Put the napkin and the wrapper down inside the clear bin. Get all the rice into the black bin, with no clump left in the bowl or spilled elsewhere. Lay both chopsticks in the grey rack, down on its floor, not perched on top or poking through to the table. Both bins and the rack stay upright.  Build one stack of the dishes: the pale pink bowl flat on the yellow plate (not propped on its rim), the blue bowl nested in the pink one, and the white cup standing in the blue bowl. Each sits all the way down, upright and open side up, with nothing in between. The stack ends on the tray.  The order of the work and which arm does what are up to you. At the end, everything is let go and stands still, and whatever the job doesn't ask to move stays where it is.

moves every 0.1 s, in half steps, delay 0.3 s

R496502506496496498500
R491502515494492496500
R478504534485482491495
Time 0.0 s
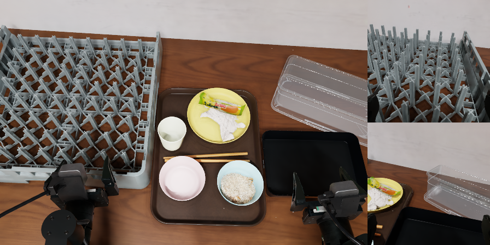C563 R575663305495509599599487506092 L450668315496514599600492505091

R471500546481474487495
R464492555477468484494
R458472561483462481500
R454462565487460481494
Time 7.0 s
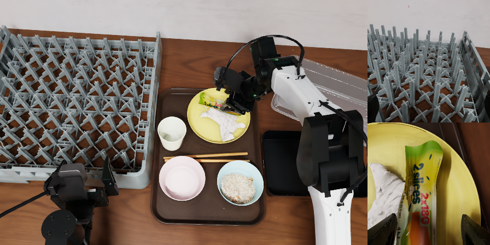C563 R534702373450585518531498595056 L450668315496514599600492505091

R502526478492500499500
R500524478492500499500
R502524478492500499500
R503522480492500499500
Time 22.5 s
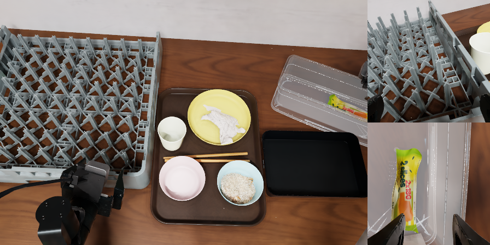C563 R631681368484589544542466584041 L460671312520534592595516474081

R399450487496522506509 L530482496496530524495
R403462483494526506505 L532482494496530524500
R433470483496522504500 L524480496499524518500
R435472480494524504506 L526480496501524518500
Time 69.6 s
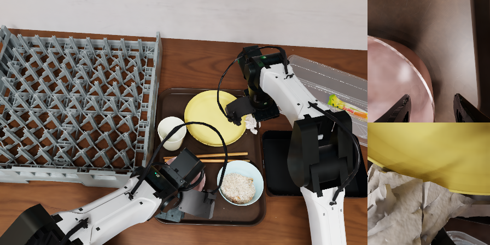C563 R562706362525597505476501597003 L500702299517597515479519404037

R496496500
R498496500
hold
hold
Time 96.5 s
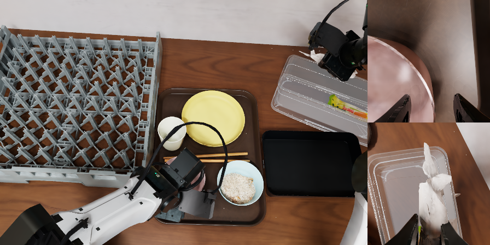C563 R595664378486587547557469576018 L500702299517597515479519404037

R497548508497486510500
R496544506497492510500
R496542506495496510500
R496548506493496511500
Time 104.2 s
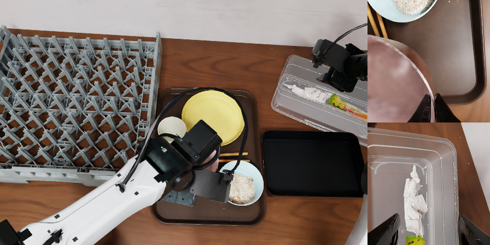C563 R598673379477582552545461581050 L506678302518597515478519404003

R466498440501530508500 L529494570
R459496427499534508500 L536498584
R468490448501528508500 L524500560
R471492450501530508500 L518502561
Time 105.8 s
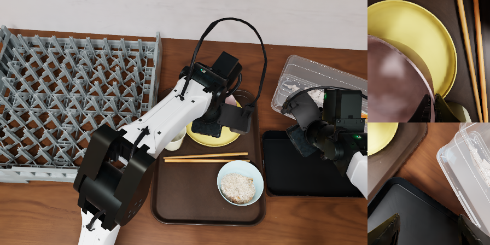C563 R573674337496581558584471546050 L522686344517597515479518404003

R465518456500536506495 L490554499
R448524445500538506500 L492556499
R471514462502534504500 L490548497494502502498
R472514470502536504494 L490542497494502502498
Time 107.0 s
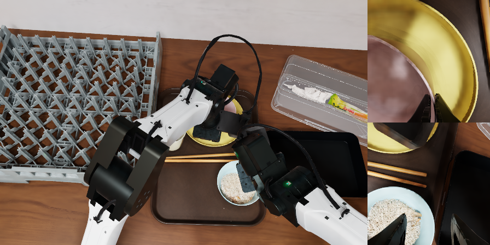C563 R546682316511583555596476517037 L524699347518597516479520404003

R460492505512518505500 L490520499
R462496501510514503500 L492520499
R466496502508512501500 L492518501
R472494506508510501500 L492518501
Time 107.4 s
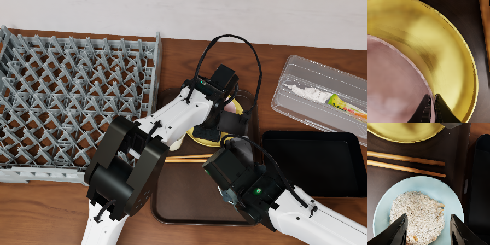C563 R538685312514583554597477509036 L524699347518597516479520404003

R474494508508508501500 L492518501
R483492509508506499500 L492518501
R482494507508506499500 L492518501
R480494507508506499500 L492516501
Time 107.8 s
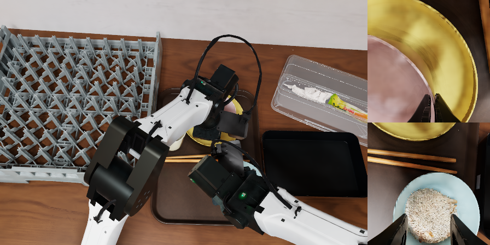C563 R533686310515583554597478506036 L523699347518597516479520404003

R478494507508504499500 L494510498
R478494507508504499500 L498506498
R485494509506504500500 L498504496
R489494511506504500500 L498504496
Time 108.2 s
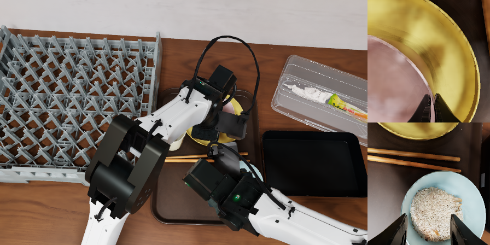C563 R531686309515583554597478505036 L523701347518597515478519404003

R491492511506504498500 L498504496
R491492511506504498500 L498504496
R491492513508504499500 L498504496
R493492513508504499500 L498504496
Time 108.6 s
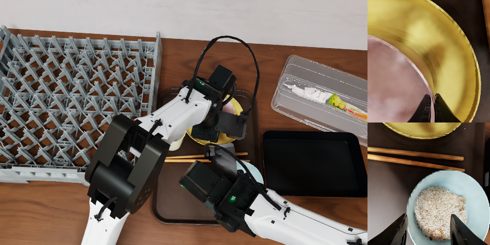C563 R530686309516583554598478505036 L523701347518597515478519404003

R493494513508504499500 L498504496
R493494511508502499500 L498504496
R493494511506502500500 L498504496
R493494511506502500500 L498504496
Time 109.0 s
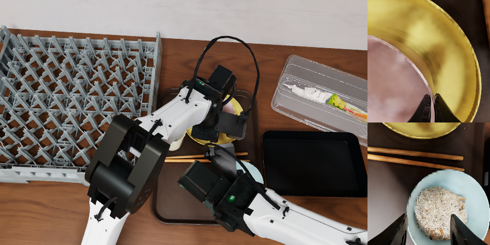C563 R530686309516583554597478505036 L523701347518597515478519404003

R493494511506502500500 L498502496
R493494511506502500500 L498502496
R493494511506502500500 L498504496
R493494511506502500500 L498502496
R493494509506502500500 L498502496
R494496506 L498502496
R496496506 L498502496
R496496504 L498502496
R496498504 L498502496
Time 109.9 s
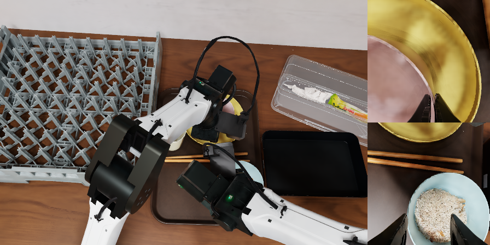C563 R530686310517582555597477504036 L523701347518597515478519404003

R496498504 L498502496
R496498504 L498502496
R496498504 L498502496
R496498504 L498502496
R498498502 L498502496
L498502496
L498502496
L498502496
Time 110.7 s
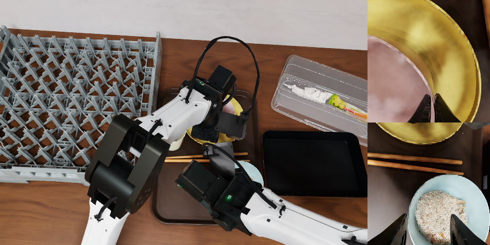C563 R529686310517581556597477503036 L523701347518597515478519404003

R492510505 L498502496
R486520507 L498502496
R485540509 L498502496
R486548507 L500502496
R492548505 L498502496
R502536498 L498502498
R510534493496500494500 L498502496
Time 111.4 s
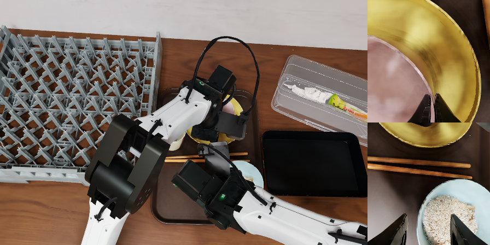C563 R527688312516580557598479503036 L523701347518597515478519404003

R511534491 L498502496
R515538489496500494500 L498502496
R519540487496500494500
R523540482493500492500 L498502496
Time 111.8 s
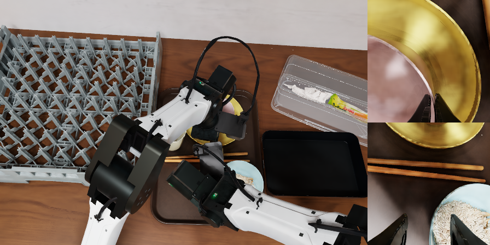C563 R524693314515580558598480502036 L523701347518597515478519404003

R523540482493500492500 L498502496
R523540482493500492500 L498502496
R523540482493500492500
R525534482493500490500 L498502496
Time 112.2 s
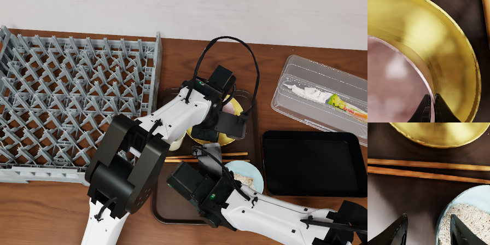C563 R523696315514580559598481502036 L523701347518597515478519404003

R523528482493500492500 L498502496
R523524482493500492500 L498502496
R523524482493500492500 L498502496
R523524482493500492500 L498502496
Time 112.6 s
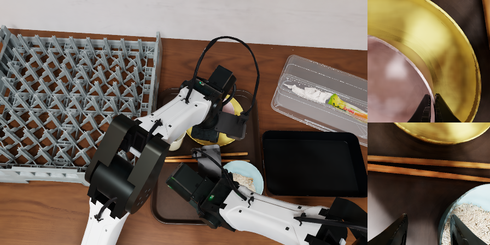C563 R523698315515580558598480502036 L523701347518597515478519404003

R523524482493500492500
R523524482493500492500
R517518487496500494500 L498502498
R509510491 L498502496
R504504496
R502502498
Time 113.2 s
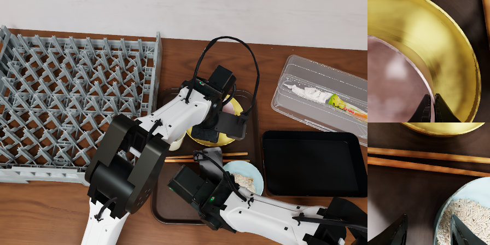C563 R525700313516580557598478503036 L523701347518597515478519404003

L498502498
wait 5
R502502498500500500477 L498502496498500502532
R502500498500500500477 L498502496498500502532
R500500500500500500490 L500500500500500500519
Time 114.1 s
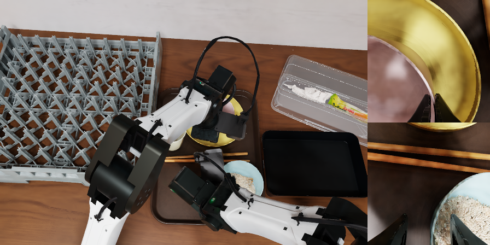C563 R526701313517581557597478503036 L523701347518597515478519404003

hold
L502496502
L502494506
R498498502500500500494 L502494506
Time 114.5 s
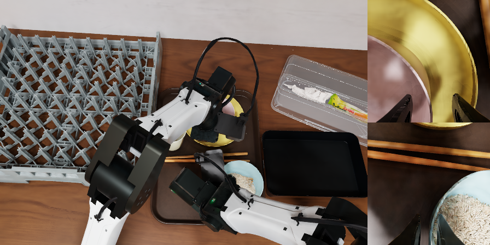C563 R526702312517581556597477503014 L522702346517597514477518404034

R500498502500500500494 L502494506
L502492506
L503492508
L503492508
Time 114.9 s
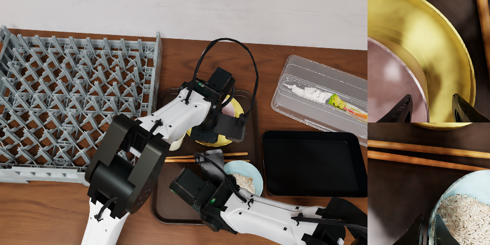C563 R526701312518581556597477503008 L522703346517598513477517404034

L503492508
R498498500500500502495 L504492506
R498500500500500502495 L504492506
L504492506
L504492506
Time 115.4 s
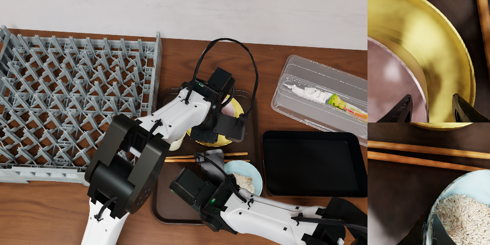C563 R526701312518581557597477503006 L522703346517598513477517404034

L504492506
L504492506
L504492506
L504492506
L504492506
L504492506
L502492506
L502492506
L504492506
L504492506
L502492506
L502494506
L502494506
L502494506
L502494506
L502494506
L502494506
L502494504
L500496502
hold
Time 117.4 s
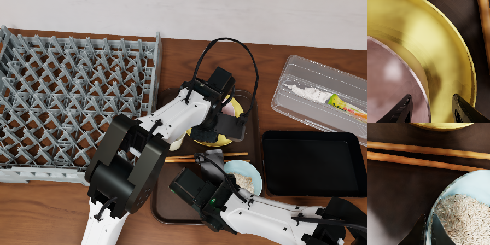C563 R526701313517580557597477503005 L522702346518597514478518404034

hold
R498482500
R498466502
R494436506
R485408515
R472382532511500509496
R479370546517504517496
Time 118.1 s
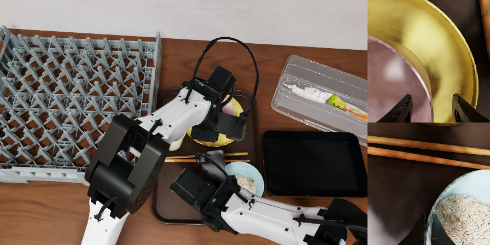C563 R528701310519582554597475504005 L522702346518597514478518404034

R497374550520506523496
R511386547517506521496
R532408552518508527496
R544426557518510535496
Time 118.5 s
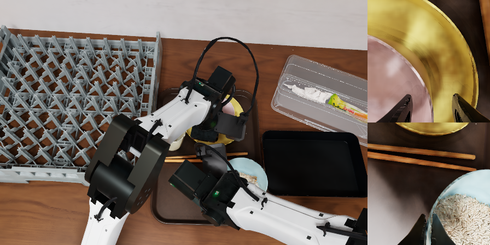C563 R527690311518583552597477503005 L522702346518597514478518404034

R539448545516506527496
R552468533510506523496
R556478534510506527496
R548476529509504521496
